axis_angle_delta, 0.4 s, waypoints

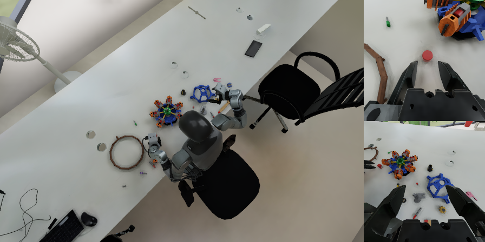R 173 -273 200, 74 36 -57, 38 -92 -8, 82. L 241 156 39, 58 -39 -71, -54 -84 2, 41. Camera -76 196 1235, 23 -20 -95, -68 -74 -1

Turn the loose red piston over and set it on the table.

left position: 2.2 -1.4 -2.2; rotation: 0.66 -0.75 -0.02 0.9; gripper: 4.1
